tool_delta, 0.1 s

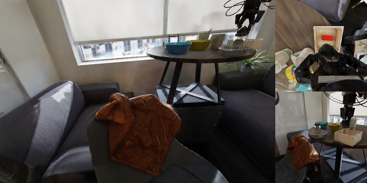R 680 31 814, 0 100 -1, 29 -1 -96, 49. Camera 151, -3 47 88, 100 6 0

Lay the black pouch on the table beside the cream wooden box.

R487505500500500500460
